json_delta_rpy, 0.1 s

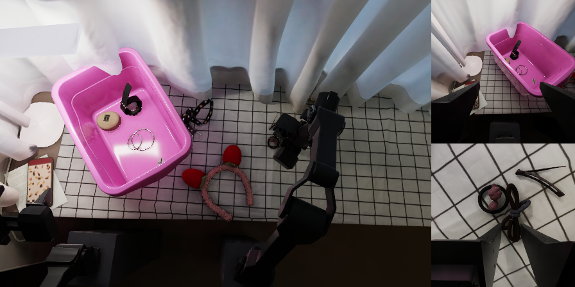R 381 -343 15, 9 15 -98, 85 -53 0, 23. L 153 231 339, 73 1 -68, 1 -100 0, 86. Camera 121 -125 859, 28 1 -96, 6 -100 0

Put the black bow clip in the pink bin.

{"right": {"position": {"x": 0.6, "y": 1.9, "z": 8.9}, "rotation": {"roll": 0.1, "pitch": -0.1, "yaw": 0.1}, "grip": 0.00}}
